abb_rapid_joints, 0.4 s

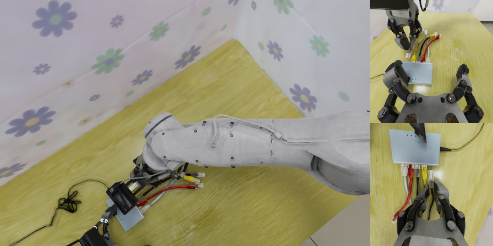R joints -17 -71 -2 -61 -42 -42 33, 471 -3 31, 2 48 -88, 100 6 6, 10. L joints 38 -56 -2 -54 71 -40 49, 389 74 50, 5 -97 -24, -100 -5 1, 120. Camera 364 -76 758, 21 -16 -96, -63 -78 -1
T_ROB_R: MoveAbsJ [-17.2,-70.9,-2.2,-60.6,-41.5,-41.7,32.9], vmax, fine, tool0;
T_ROB_R: g_MoveTo 9.6;
T_ROB_L: MoveAbsJ [38.3,-56.4,-2.2,-54.1,70.5,-39.7,48.7], vmax, fine, tool0;
T_ROB_L: g_MoveTo 120.2;

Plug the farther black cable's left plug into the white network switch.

T_ROB_R: MoveAbsJ [-17.2,-71.0,-2.4,-60.4,-41.6,-41.7,32.8], vmax, fine, tool0;
T_ROB_R: g_MoveTo 0.0;
T_ROB_L: MoveAbsJ [39.0,-56.3,-1.4,-54.3,70.9,-39.6,46.9], vmax, fine, tool0;
